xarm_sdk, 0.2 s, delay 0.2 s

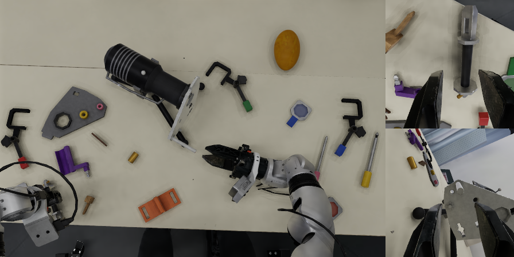R 282 -19 78, 23 97 9, 33 -17 93, 30. L 169 335 45, 7 1 -100, -41 91 -2, 34. Camera 144 13 840, 25 1 -97, 3 -100 0
right.set_servo_cartesian([282.1, -19.3, 77.9, 84.3, -20.9, 168.9])
right.set_gripper_position(311)
left.set_servo_cartesian([169.3, 335.1, 44.8, -178.9, 3.8, -155.7])
left.set_gripper_position(350)

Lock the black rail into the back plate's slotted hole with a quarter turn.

right.set_servo_cartesian([282.0, -19.3, 77.8, 84.5, -20.9, 168.9])
left.set_servo_cartesian([169.8, 343.3, 44.7, -179.8, 4.3, -155.3])
left.set_gripper_position(347)
